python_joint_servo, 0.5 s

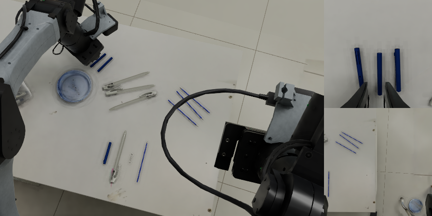R joints -12 77 99 -85 -7 -10, 274 -232 315, 48 2 -88, 0 -100 -2, 98. L joints 0 132 109 -55 7 31, 494 166 44, 20 -12 -97, -53 -85 0, 18. Camera 134 -104 812, 31 7 -95, 22 -97 0
right.servo_j([-0.217, 1.342, 1.731, -1.476, -0.122, -0.182])
right.gripper.move(0.098)
left.servo_j([-0.004, 2.296, 1.895, -0.963, 0.119, 0.533])
left.gripper.move(0.018)

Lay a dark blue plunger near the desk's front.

left.servo_j([-0.011, 2.324, 1.836, -0.880, 0.118, 0.523])
